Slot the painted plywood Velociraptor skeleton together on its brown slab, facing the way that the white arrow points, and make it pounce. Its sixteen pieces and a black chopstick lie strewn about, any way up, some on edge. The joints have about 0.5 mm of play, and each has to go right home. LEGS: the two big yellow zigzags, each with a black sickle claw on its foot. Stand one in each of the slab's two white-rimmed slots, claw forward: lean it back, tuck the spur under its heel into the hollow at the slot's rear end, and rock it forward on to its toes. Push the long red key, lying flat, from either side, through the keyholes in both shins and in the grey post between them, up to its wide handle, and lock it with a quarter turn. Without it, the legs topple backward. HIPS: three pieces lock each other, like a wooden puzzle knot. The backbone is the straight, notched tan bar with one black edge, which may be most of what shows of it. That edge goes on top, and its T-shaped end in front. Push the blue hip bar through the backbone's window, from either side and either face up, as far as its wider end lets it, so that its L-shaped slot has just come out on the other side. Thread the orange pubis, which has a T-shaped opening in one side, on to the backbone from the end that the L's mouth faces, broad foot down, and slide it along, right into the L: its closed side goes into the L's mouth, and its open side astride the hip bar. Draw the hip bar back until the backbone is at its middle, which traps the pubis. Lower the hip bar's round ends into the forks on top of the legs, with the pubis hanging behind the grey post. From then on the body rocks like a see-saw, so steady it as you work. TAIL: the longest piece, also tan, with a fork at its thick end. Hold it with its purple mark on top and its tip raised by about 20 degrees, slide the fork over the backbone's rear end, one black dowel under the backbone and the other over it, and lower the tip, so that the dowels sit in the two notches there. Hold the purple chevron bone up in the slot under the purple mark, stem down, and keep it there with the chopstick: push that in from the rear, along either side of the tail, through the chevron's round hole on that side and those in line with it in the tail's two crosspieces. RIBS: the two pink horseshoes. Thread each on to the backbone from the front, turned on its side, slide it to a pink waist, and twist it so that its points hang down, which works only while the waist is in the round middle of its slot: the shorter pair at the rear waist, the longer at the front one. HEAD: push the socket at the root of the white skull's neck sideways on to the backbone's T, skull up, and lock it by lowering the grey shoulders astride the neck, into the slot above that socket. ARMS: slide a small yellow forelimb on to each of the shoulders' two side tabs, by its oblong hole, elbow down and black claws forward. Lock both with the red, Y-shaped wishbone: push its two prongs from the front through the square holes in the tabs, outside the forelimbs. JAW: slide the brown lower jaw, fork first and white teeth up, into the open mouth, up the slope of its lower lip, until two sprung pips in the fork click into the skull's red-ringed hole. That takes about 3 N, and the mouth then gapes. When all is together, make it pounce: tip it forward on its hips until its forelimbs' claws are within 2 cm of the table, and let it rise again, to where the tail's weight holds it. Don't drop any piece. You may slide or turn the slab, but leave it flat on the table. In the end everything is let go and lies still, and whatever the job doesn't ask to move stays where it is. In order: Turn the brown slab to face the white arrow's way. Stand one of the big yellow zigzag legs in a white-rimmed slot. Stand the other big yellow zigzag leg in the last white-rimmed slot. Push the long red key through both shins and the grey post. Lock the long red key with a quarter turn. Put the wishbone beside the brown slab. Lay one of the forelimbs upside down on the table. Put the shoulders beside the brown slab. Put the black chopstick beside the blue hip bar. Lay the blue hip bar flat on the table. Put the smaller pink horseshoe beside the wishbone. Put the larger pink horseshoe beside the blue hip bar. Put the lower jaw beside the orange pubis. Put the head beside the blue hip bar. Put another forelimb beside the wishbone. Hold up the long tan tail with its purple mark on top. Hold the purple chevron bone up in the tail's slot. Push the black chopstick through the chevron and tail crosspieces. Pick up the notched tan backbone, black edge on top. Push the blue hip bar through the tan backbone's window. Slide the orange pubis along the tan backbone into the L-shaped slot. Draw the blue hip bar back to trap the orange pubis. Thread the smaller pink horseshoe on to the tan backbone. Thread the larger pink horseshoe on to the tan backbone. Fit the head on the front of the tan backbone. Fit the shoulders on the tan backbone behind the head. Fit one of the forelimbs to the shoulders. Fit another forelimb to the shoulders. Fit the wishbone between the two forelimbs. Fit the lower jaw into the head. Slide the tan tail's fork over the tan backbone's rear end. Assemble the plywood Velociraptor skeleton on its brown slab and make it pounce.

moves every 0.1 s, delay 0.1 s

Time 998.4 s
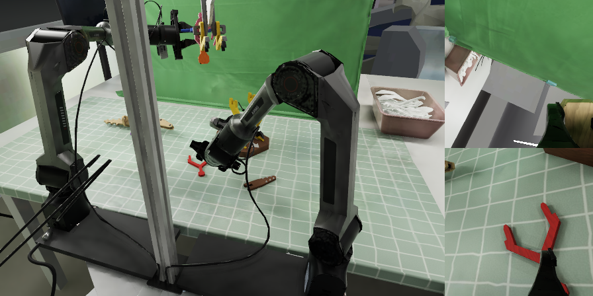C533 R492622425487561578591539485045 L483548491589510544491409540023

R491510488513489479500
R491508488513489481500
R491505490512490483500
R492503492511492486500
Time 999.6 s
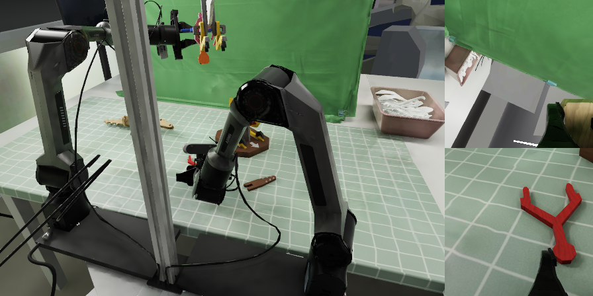C533 R486627417487546588599504512045 L483548491589510544491409540023

R499499500503499497500
R500499500503499498500
R500499500503499498500
R499504508503499498500
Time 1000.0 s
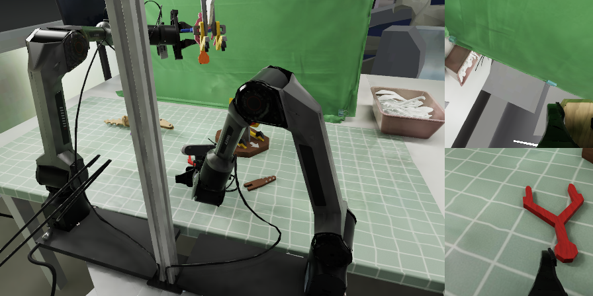C533 R486627417487545588599502513045 L483548491589510544491409540023

R499508514
R498508514
R497505516
R496504515
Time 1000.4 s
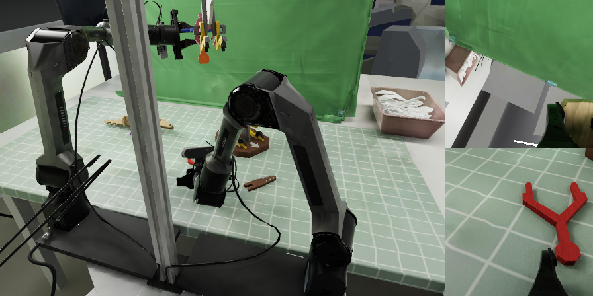C533 R486630419487545588599499515045 L483548491589510544491409540023

R496504515
R497504513502500501500
R497503510
R497503509
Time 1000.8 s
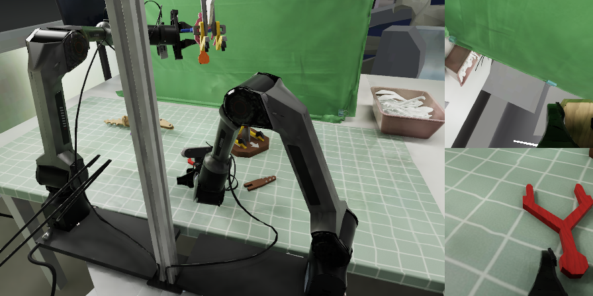C533 R485632423487544589599498515045 L483548491589510544491409540023

R497503509
R497503509
R498502508
R498500506
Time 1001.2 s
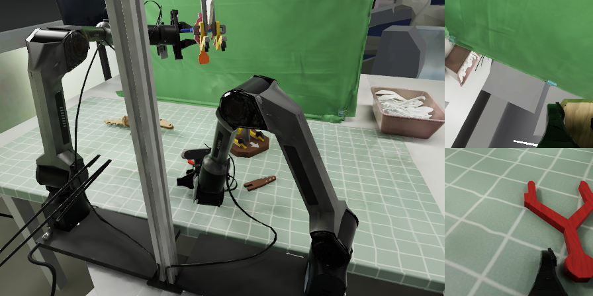C533 R485634424487544589599498516045 L483548491589510544491409540023

R499500504
R499500504
R499500504
R499500503
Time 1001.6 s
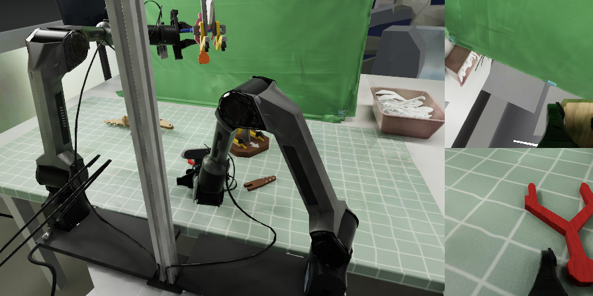C533 R484634425486543589599499516045 L483548491589510544491409540023

R500500502
hold
hold
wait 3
R500500500500500500460
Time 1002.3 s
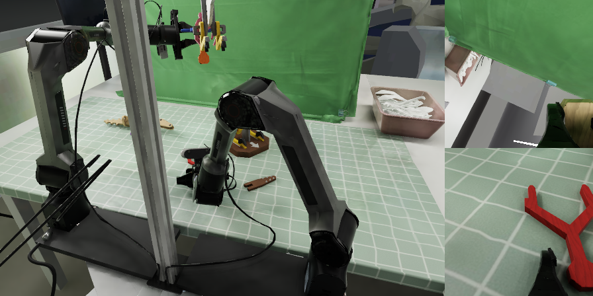C533 R484634426487543589599499515045 L483548491589510544491409540023

R500500500500500500460
R500500500500500500470
R500500500500500500482
R500500500500500500482
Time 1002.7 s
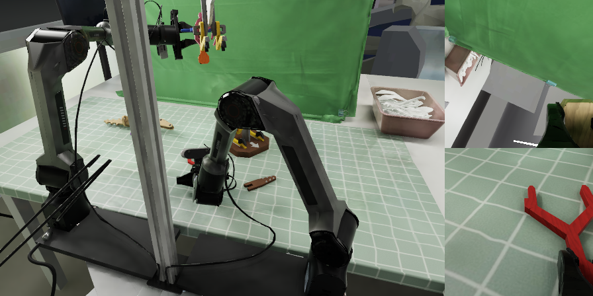C533 R484634426487543589599499515019 L483548491589510544491409540023

R500500500500500500482
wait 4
R499486499 L504504495500503500490
R499473498 L509507490500506500490
R501462502501503506490 L508507490500505500490
R503459505502506512490 L507507492499504500490
R506460507502509518490 L505507495
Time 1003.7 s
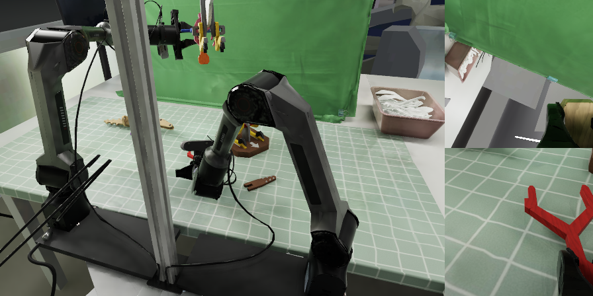C533 R484626426487541590599502514019 L483548490590510542491409540023

R509461509502510522490 L505506496
R511461509502511524490 L505506496
R511460509503511524490 L505506496
R512460508503511524490 L504505496
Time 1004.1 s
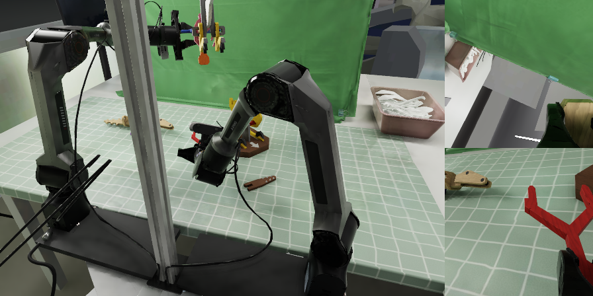C533 R487615429488536593597524503019 L484548490591510541491409540023

R513460508503510524490 L503504498
R514459507504510525490 L501503499
R514459507504510525490 L500502500
R515459505504509525490 L500502501
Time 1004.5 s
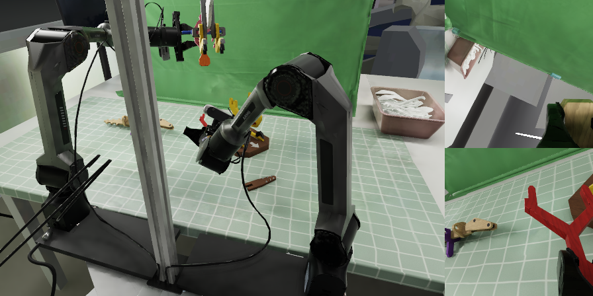C533 R491604432490530595588547494019 L484549489591510540492409541023

R516458505505509525490
R517458504505509526490
R518459503505509525490
R519458502505508525490
